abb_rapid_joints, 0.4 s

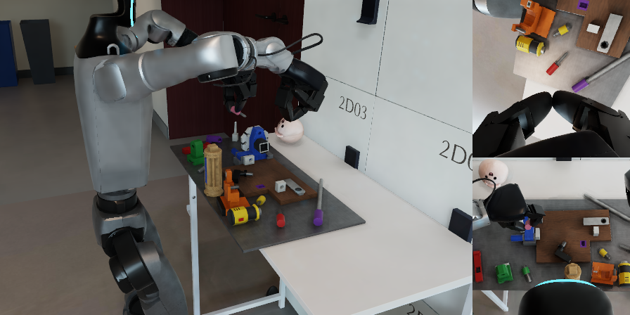R joints -102 -69 95 -13 11 48 33, 333 -164 222, -23 -6 -97, 94 26 -24, 0, tips -13 83 122, -12 91 121, -50 44 58. L joints -98 59 -128 19 1 -42 43, 311 94 170, -4 -32 -95, 21 -93 30, 13, tips 7 74 121, 9 94 127, 46 41 54. Camera -90 -920 514, 34 85 -40, 93 -37 1
T_ROB_R: MoveAbsJ [-101.8,-69.3,94.7,-13.1,10.5,47.5,33.2], vmax, fine, tool0;
T_ROB_R: g_MoveTo 0.0;
T_ROB_R: Set_thumb [-12.8,83.4,121.8];
T_ROB_R: Set_index [-12.1,91.3,120.6];
T_ROB_R: Set_middle [-50.2,43.9,58.5];
T_ROB_L: MoveAbsJ [-97.6,59.2,-127.6,19.0,0.8,-42.0,43.1], vmax, fine, tool0;
T_ROB_L: g_MoveTo 13.2;
T_ROB_L: Set_thumb [7.1,73.5,121.3];
T_ROB_L: Set_index [9.2,93.8,127.1];
T_ROB_L: Set_middle [46.0,40.5,54.1];

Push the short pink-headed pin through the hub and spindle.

T_ROB_R: Set_thumb [-12.7,83.7,121.6];
T_ROB_R: Set_index [-12.2,91.4,120.7];
T_ROB_R: Set_middle [-50.2,43.9,58.4];
T_ROB_L: MoveAbsJ [-94.9,60.4,-129.5,22.2,-21.3,-43.6,32.8], vmax, fine, tool0;
T_ROB_L: g_MoveTo 0.0;
T_ROB_L: Set_index [9.2,93.9,127.1];
